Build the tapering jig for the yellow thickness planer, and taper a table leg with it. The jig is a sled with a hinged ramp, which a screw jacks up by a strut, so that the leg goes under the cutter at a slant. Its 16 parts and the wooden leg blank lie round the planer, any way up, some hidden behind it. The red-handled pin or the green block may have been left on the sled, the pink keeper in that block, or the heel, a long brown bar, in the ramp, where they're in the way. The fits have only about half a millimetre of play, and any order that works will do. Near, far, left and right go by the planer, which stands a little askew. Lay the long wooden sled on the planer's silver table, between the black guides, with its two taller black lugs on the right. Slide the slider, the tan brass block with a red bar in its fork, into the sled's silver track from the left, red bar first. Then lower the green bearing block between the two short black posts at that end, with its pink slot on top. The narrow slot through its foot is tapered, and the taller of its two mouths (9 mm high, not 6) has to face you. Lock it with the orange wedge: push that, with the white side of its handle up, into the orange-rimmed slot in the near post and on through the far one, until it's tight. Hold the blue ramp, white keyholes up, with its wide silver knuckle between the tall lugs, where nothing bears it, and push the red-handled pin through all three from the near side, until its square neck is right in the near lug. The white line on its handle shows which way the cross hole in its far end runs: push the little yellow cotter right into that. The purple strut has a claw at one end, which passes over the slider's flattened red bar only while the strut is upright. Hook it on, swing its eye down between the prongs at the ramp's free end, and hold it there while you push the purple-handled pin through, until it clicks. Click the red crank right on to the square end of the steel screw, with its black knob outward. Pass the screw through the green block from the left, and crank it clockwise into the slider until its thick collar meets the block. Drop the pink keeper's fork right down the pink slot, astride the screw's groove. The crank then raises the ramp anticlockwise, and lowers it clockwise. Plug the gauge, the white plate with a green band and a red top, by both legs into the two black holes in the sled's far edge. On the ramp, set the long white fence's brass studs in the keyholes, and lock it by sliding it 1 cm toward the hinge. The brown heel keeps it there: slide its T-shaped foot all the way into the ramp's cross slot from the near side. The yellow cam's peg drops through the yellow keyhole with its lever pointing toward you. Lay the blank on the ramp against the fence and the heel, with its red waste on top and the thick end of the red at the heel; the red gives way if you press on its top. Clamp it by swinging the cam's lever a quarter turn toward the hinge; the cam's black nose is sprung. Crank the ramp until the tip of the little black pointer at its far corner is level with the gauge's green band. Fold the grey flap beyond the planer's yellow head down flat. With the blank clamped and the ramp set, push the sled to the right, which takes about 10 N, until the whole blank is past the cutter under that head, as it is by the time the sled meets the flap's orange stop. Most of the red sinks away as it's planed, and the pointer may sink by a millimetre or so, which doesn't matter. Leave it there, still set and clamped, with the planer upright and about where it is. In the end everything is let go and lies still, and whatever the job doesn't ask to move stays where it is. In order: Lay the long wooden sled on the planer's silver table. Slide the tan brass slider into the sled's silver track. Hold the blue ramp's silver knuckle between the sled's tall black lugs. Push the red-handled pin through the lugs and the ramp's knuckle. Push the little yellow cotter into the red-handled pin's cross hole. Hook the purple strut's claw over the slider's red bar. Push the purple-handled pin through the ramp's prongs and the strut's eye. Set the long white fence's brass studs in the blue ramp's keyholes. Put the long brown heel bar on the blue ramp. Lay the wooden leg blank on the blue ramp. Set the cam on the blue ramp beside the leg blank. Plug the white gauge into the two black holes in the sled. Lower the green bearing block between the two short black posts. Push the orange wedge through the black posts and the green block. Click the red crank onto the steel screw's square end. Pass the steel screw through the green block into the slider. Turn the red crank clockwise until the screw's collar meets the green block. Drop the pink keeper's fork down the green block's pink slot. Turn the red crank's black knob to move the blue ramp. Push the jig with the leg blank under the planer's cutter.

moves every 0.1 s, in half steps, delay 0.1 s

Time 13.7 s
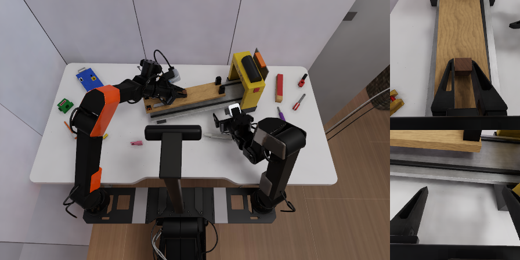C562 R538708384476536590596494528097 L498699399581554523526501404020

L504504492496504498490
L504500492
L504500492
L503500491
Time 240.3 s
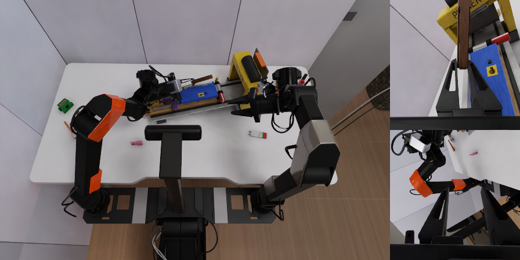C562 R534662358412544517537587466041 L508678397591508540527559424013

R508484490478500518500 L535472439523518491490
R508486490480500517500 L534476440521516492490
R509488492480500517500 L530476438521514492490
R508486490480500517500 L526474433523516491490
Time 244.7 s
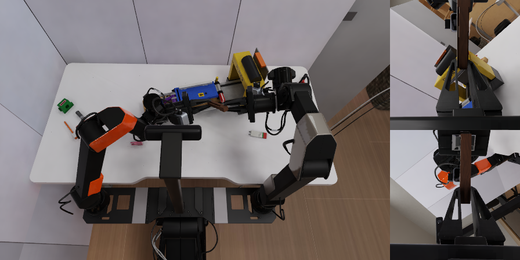C562 R528658356404528506521582446013 L520667367598485516521580445013

hold
hold
hold
hold
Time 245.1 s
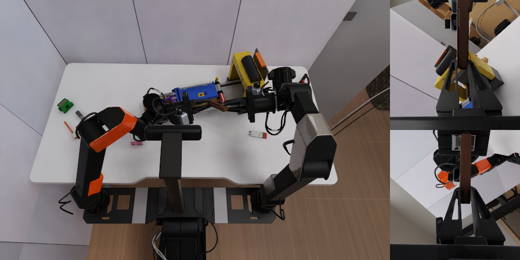C562 R528658356404528506521582446013 L520667367598485515521581445013

L500500500500500500518
L500500500500500500518
L500500500500500500514
hold
hold
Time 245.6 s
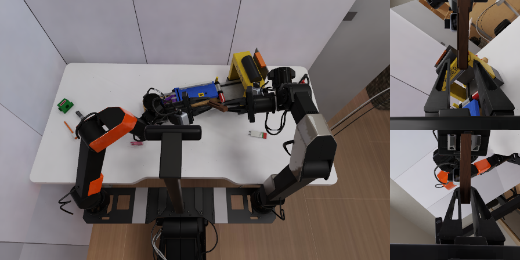C562 R528658356404528506521582446013 L520667367598485515521581445030

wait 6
L487502499
L479504498
L476502500
L482498505
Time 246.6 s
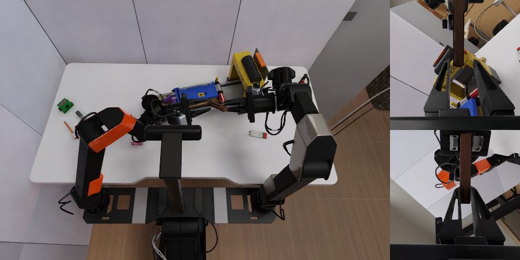C562 R528658356404528506521582446013 L518668365598485515520581444030

L483498504
L484500501
L481502501
L481500501
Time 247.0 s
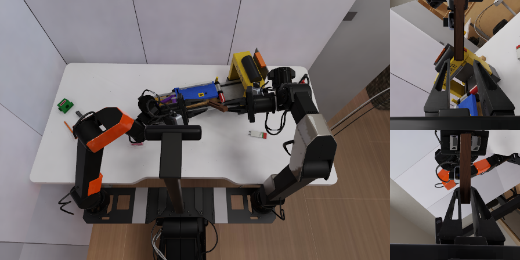C562 R528658356404528506521582446013 L515669365598485515521581444030

L481500501
L488498504
L493498505
L495496503
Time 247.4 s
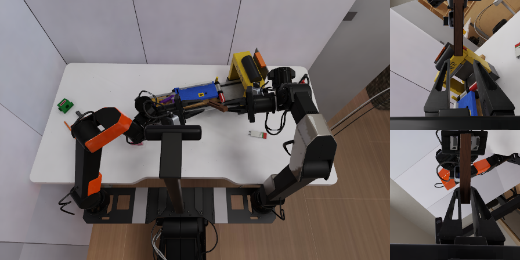C562 R528658356404528506521582446013 L514669365598485515521581445030

L495498503
L497498502
hold
hold
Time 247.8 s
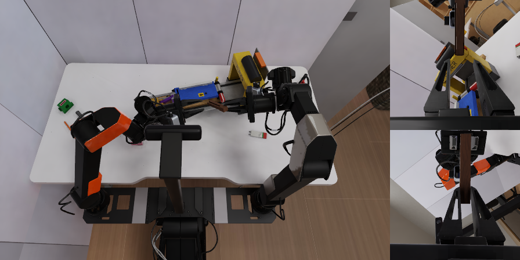C562 R528658356404528506521582446013 L513669365598485515521581445030

hold
R490514502511498488490 L480512514483498504500
R479526505522496475490 L463526524470500509500
R472528502527494472490 L450530530468500513540
R471526501527494472490 L447530532468498513540
R471526501527494472490 L447526532466498511540
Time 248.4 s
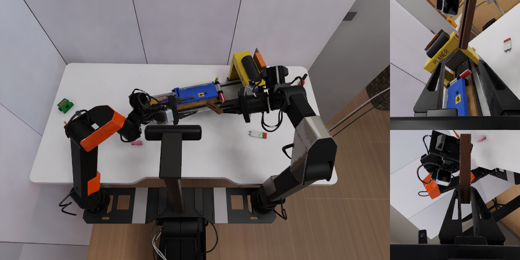C562 R524664357412546510539583460013 L505675370599495516515567428063

R471526501527492472490 L448526531466500511534
R472528502524492471490 L450526533466500511521
R471528503524494471490 L448526534466498511508
R469530505527494472490 L448524534466498511500
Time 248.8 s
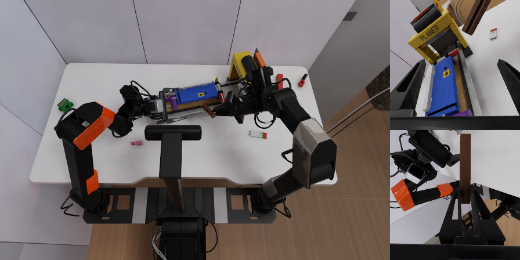C562 R519670358424562517558578476013 L495681375599508515509548413096

R469528505527492472490 L448526534466498511500
R471530503524492471490 L448526534466498511500
R469530505524494471490 L449530535466500511500
R467532506524494471490 L451528534466500511500
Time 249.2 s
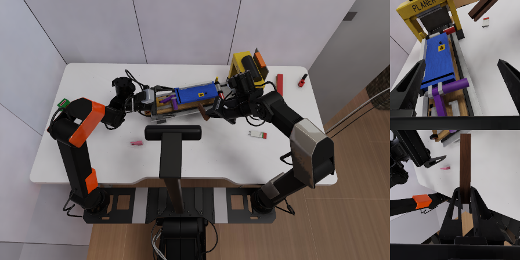C562 R514676360438573528574566492013 L486687380598519511506525403096

R468534503524492471490 L449530535466498511500
R468536503523492470490 L449534535465500512500
R468536503523494470490 L449536535465500512500
R466536504523494470490 L449536535462498512500
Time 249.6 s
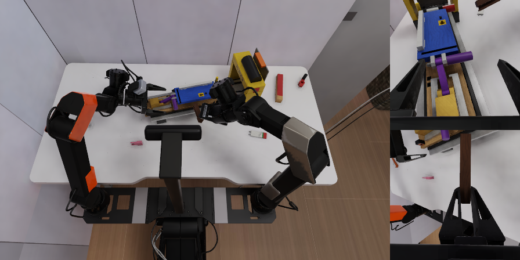C562 R509682361453579540587549506013 L476692386596529504504503400096

R466538504523494470490 L449538535462498512500
R466538504523494470490 L468528525476500507500
R466540504523492470490 L489518515490500502500
R466540504523492470490 L501510504
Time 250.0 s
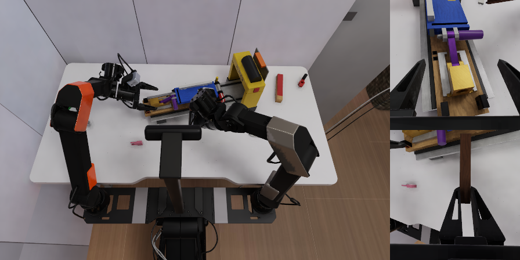C562 R504687362468579553595528516013 L469696390594534500505487401096

R469538505523494470490 L503504500
R477528502512496482490 L503502500
R478526500509498484490 L502502499
R482522505513498481490 L502504499
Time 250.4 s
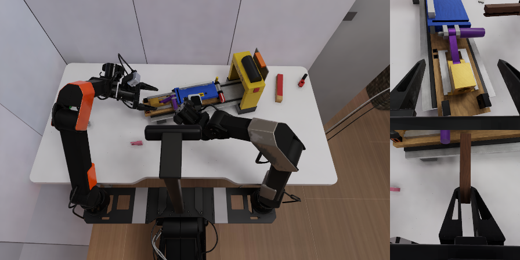C562 R501692363480576562598510520013 L469697390594534500505487401096

R480520502513496484490
R483516507506498491490
R489510512
R491506516502500499490
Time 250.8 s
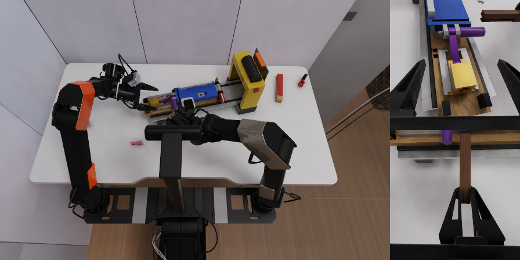C562 R498695364484574565597501523013 L469697390594534500504487401096

R493504517503500498490
R494502519
R495502513
R497502507
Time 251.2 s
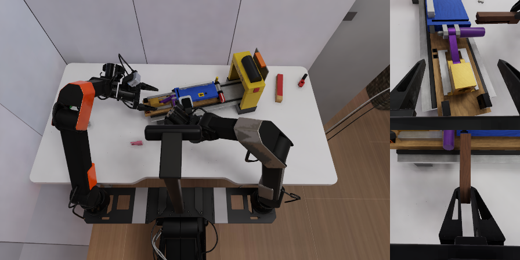C562 R497695367485573566597500523013 L469697390594534500504487401096

R497502502
hold
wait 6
R498498501
R497500500
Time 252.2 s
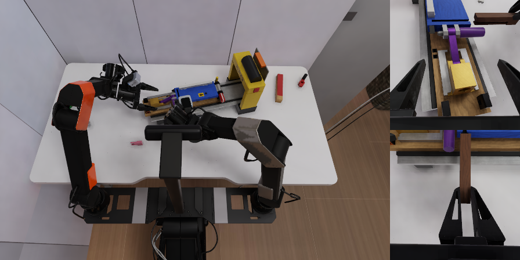C562 R496695367484573566597500523013 L469697390594534499504487401096

R496502505
R497502509
R496500512
R499500508
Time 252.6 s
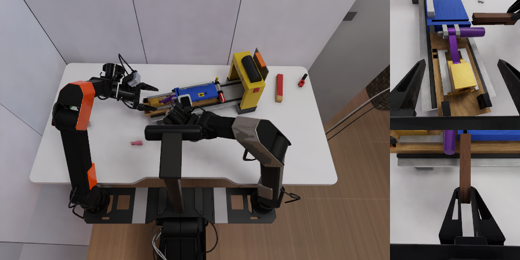C562 R496695368485573567597500522013 L469697390594534499504487401096

hold
hold
hold
R498500501497500500490
R498500504
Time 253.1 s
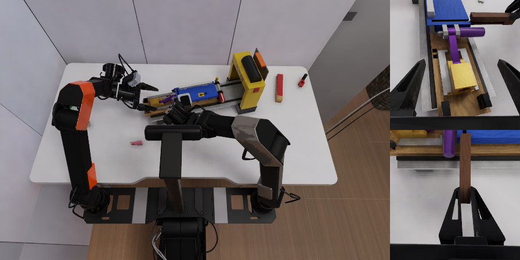C562 R496695369485573566597500522013 L469697390594534499504487401096

R499500506
R499502506
R497500509
R496500512
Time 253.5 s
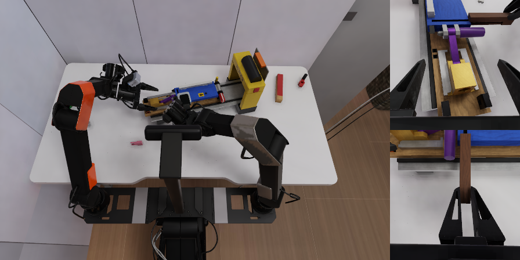C562 R496695370485574566598500522013 L469697390594534499504487401096

R499500508
hold
hold
hold
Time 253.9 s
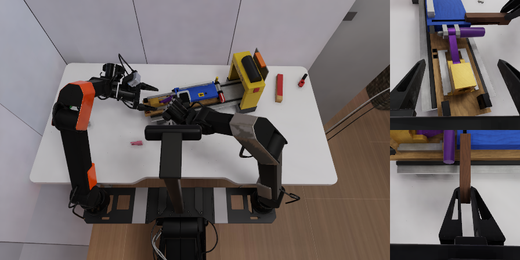C562 R495695371485574566598500522014 L469697390594534499504487401096

R497500509
R495500521
R494502526
R494502526
R493502525
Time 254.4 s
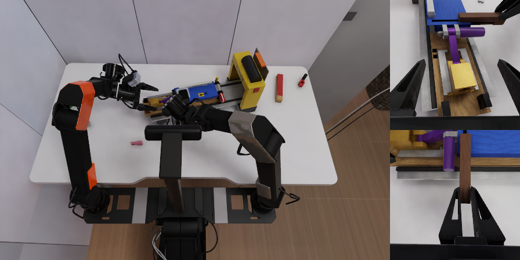C562 R494695375485574566597500522014 L469697390594534499504487401096

R493502525
R494502523
R493502525
R494502523
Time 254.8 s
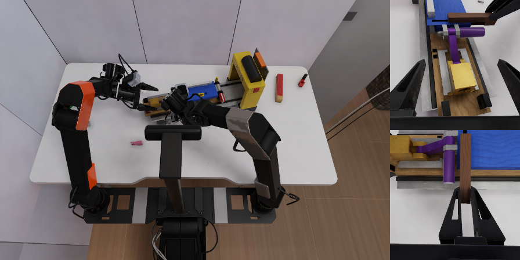C562 R493695380485574566597500522014 L469697390594534499504487401096

R495502521
R496502515
R496502515
R496502515
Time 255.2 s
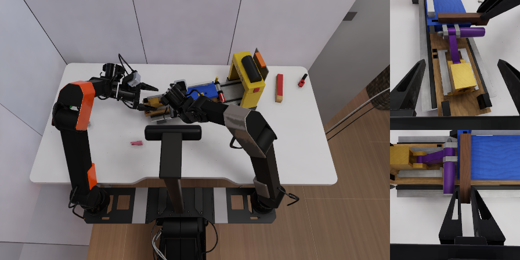C562 R492695384485574566598500522014 L469697390594534499504487401096

R496502512
R497502509
R497502509
R499502506
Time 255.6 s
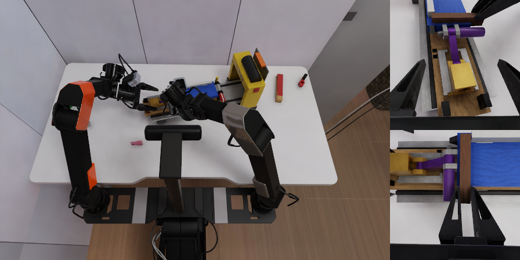C562 R492695386485574566598500522014 L469697390594534499504487401096

R500502503
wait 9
R500502503500500500516
R500502503500500500516
R501502502500502500512
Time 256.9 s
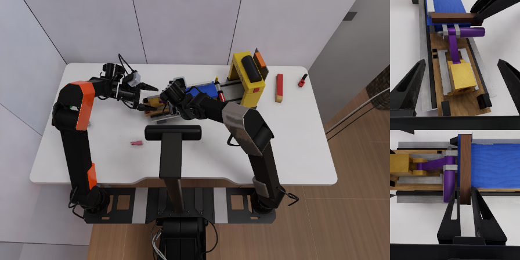C562 R492696387485574566598500522027 L469697390594534499504487401096

R500498493
R501494494
R500496497
R500498497
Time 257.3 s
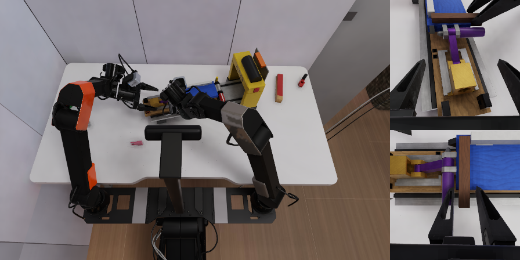C562 R492696387486574566598500522028 L469697390594534499504487401096

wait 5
R503482483
R508462465
R530462462501496509500
R553472468503492515500
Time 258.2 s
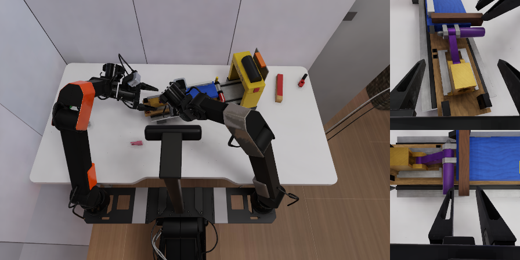C562 R493692381483574565597502523028 L469697390594534499504487401096

R556484478501496509500
R561484489501498509525
R564488494500496510525
R584500495497500507513
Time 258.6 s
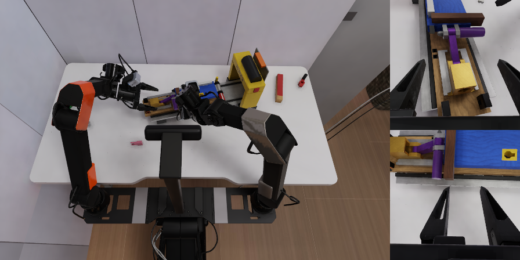C562 R504692378477574563596507527051 L469697390594534499504487401096

R558492496500502507500
R557492497502502506500
R564498497
R582504499500502503500
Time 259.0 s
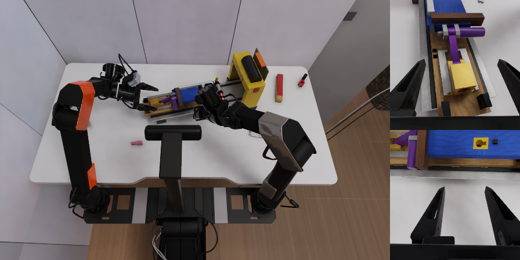C562 R516693377475574562596510527052 L469697390594534499504487401096

R555498498
R555494498501504504500
R564498497
R584502498500506503500
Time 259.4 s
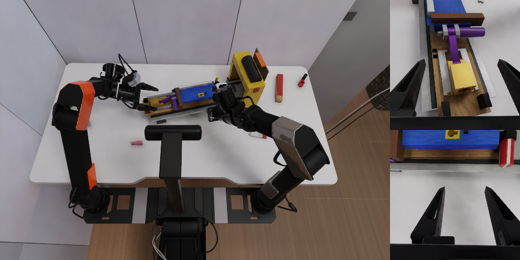C562 R528693377473575561596512527052 L469697390594534499504487401096

R555498498501506502500
R555496498503506500500
R564500497501506502500
R581502497501510502500
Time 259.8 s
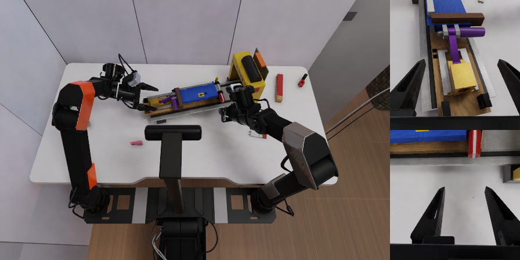C562 R540694376475575562596513524052 L469697390594534499504487401096

R555498498501506502500
R556496500503508500500
R566496500502510499500
R580498500502514499500
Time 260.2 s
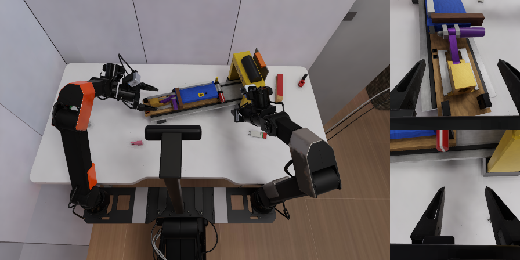C562 R552694376478574563597513519052 L469697390594534499504487401096

R553496499502508499500
R554494504502510499500
R563492507502512499500
R578490511502518496500
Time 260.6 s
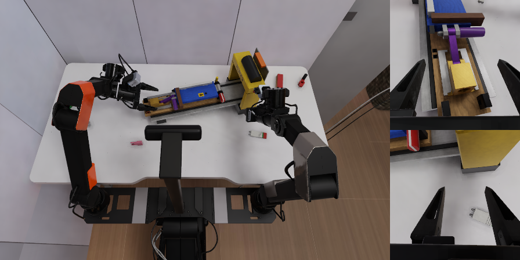C562 R564693376482574565598512513052 L469697390594534499504487401096

R553492509502512496500
R551490513502512496500
R563490517500514497500
R576488522501518494500
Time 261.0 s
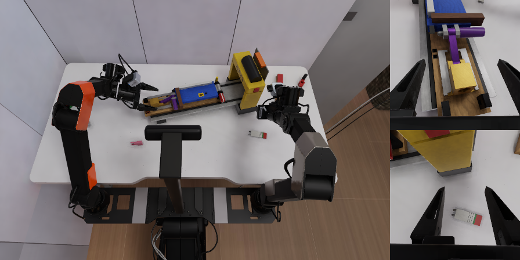C562 R576691378490573568599509504052 L469697390594534499504487401096

R553496517499512496500
R550496519499512496500
R562494523498514494500
R574492529499518491500
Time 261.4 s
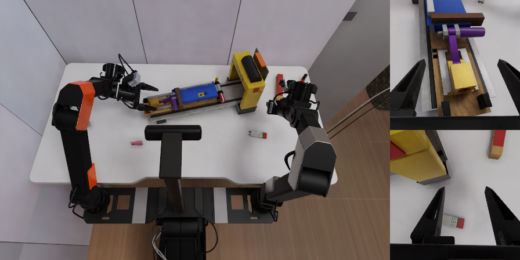C562 R587688382499573569600506495052 L469697390594534499504487401096

R552498522497512495500
R550502526497512495500
R560502534497516492500
R572502540496518491500
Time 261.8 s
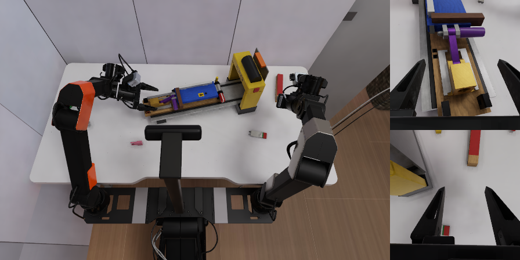C562 R597687387510573568599501485052 L469697390594534499504487401096

R548506527497512495500
R523532533
R510554542
R507570549
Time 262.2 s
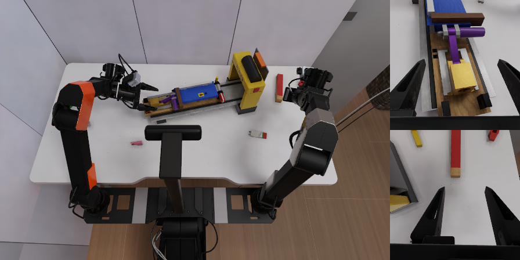C562 R604689394516572568598498480052 L469697390594534499504487401096

R503558532
R503558532
R504560541
R500566546
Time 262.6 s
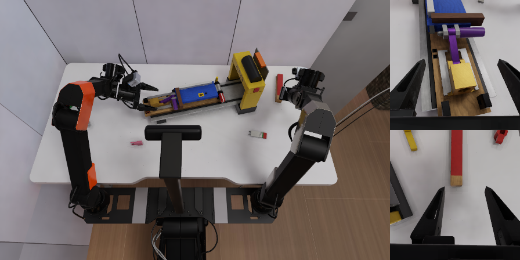C562 R605698402515572568598498480052 L469697390594534499504487401096

R500558532
R501550526
R503542525
R502538523
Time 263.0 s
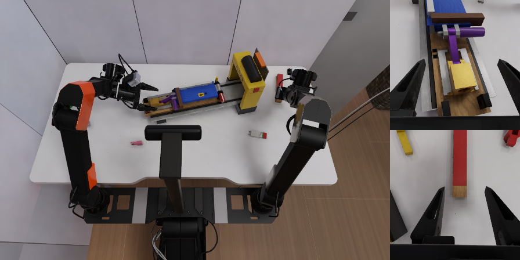C562 R605706407515573567598498480052 L469697390594534499504487401096

R502536520
R503528518
R500522514
R502518513
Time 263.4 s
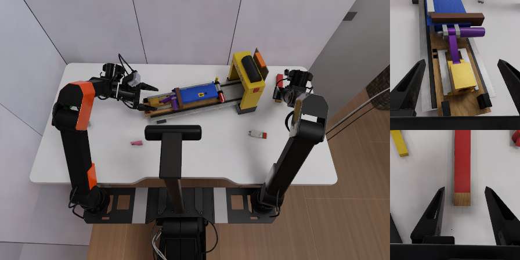C562 R605711410515574566598498480052 L469697390594534499504487401096

R502516513
R504516512
R501516512
R501512509
